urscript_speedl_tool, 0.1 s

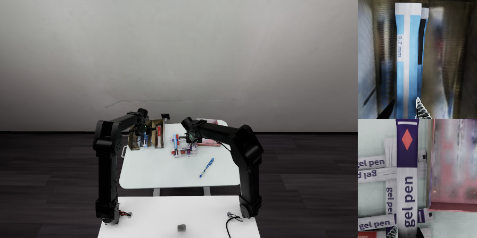R 70 775 467, 1 94 33, 100 -1 -2, 17. L -255 819 545, -3 98 20, 99 1 10, 19. Camera 863, -2 77 64, 100 3 0

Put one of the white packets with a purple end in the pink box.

speedl(in_tool([0.107, 0.222, 0.021, -0.03, 0.03, 0.14]), a=5) # right
rq_move(251) # right
speedl(in_tool([0.000, 0.000, 0.000, 0.00, 0.00, 0.00]), a=5) # left
rq_move(162) # left
